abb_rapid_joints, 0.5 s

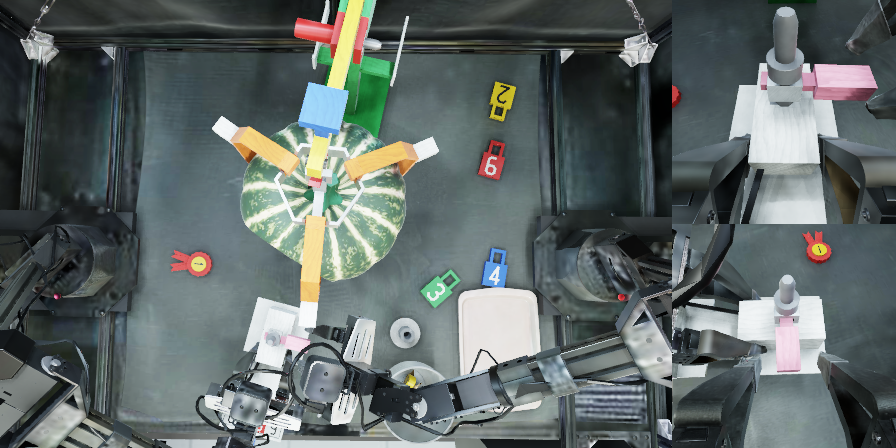R joints 27 15 14 -63 35 87, -135 43 138, 20 74 -64, 97 -25 1, 45. L joints -44 31 2 -137 -92 47, -153 106 86, 77 -20 -61, -24 -97 1, 46. Camera 0 -2 853, 9 0 -100, 1 -100 0
T_ROB_R: MoveAbsJ [26.8,15.0,14.0,-62.7,35.1,86.8], vmax, fine, tool0;
T_ROB_R: g_MoveTo 44.8;
T_ROB_L: MoveAbsJ [-44.2,30.7,1.5,-136.8,-92.1,46.8], vmax, fine, tool0;
T_ROB_L: g_MoveTo 46.0;

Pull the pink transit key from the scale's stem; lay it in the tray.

T_ROB_R: MoveAbsJ [25.6,17.5,12.8,-64.1,33.4,87.9], vmax, fine, tool0;
T_ROB_R: g_MoveTo 8.3;
T_ROB_L: MoveAbsJ [-44.4,29.9,1.8,-136.4,-92.1,46.8], vmax, fine, tool0;
T_ROB_L: g_MoveTo 34.5;
